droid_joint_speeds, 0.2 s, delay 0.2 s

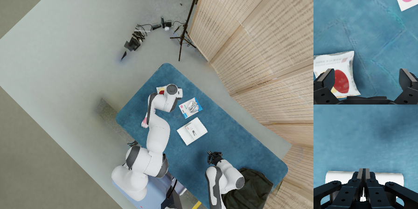R joints -1 19 23 -123 25 146 48, 547 8 139, 2 38 -93, -100 6 1, 2. L joints 12 31 17 -106 -12 135 25, 571 546 100, 0 0 -100, -57 -82 0, 85. Camera 394 453 1385, 5 8 -100, 79 -61 -1

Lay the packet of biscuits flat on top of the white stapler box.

[0.00, 0.00, 0.00, 0.00, 0.00, 0.00, 0.00, 1.00, 0.13, 0.17, 0.00, 0.20, -0.06, -0.03, -0.01, 0.00]
